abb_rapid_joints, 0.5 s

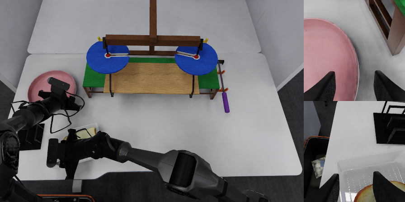R joints 70 142 -117 33 29 -52, 176 314 95, -1 74 -67, 99 8 7, 39. L joints 11 107 -49 71 -11 -42, 430 333 71, 66 -7 -75, -33 -92 -20, 42. Camera 13 6 849, 45 -2 -89, -1 -100 2
T_ROB_R: MoveAbsJ [69.6,141.9,-117.0,33.4,29.0,-51.8], vmax, fine, tool0;
T_ROB_R: g_MoveTo 39.0;
T_ROB_L: MoveAbsJ [11.2,106.9,-48.9,71.2,-11.2,-42.2], vmax, fine, tool0;
T_ROB_L: g_MoveTo 41.8;

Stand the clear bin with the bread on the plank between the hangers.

T_ROB_R: MoveAbsJ [69.9,147.0,-126.3,32.7,39.1,-56.9], vmax, fine, tool0;
T_ROB_R: g_MoveTo 39.8;
T_ROB_L: g_MoveTo 42.1;
